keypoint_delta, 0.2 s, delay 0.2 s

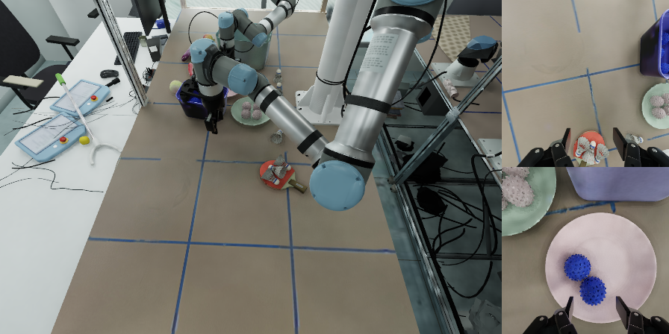R -115 909 1312, 0 100 0, -98 0 22, 70. L -116 691 678, 2 100 7, 24 -7 97, 69. Camera 988, 1 82 58, 100 -1 0

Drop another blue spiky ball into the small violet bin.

R501536500496499500504499498 L500500500501499505499500496
